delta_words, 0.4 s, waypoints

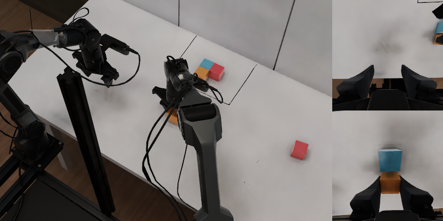R 31 1235 801, 1 100 -5, 84 -3 -55, 40. L -211 1134 870, 5 100 5, 84 -1 -55, 72. Camera 1270, 0 84 55, 100 0 0

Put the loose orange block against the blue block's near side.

R right 6 down 10 away 8 tipaway 2 close 40 L up 1 tipnear 1 close 1
